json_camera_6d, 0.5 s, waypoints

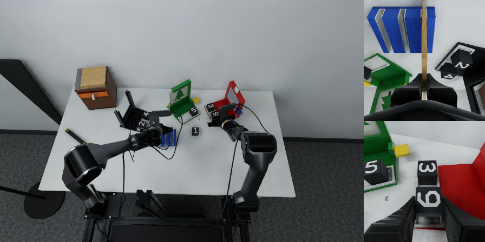R 182 -28 1107, -26 -36 90, 95 -28 16, 34. L -116 31 984, -4 -12 99, -100 4 -4, 5. Camera 1001, 1 -47 -88
{"right": {"position": [0.182, -0.028, 1.107], "rotation": [-0.192, -0.890, -0.413, 0.947, -0.279, 0.162], "gripper": 0.034}, "left": {"position": [-0.116, 0.031, 0.984], "rotation": [0.037, 0.991, 0.126, -0.998, 0.042, -0.037], "gripper": 0.005}}

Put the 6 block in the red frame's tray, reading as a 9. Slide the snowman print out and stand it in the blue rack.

{"right": {"position": [0.183, -0.023, 1.115], "rotation": [-0.192, -0.892, -0.410, 0.947, -0.279, 0.162], "gripper": 0.000}, "left": {"position": [-0.115, 0.031, 0.984], "rotation": [0.036, 0.991, 0.126, -0.998, 0.041, -0.037], "gripper": 0.000}}
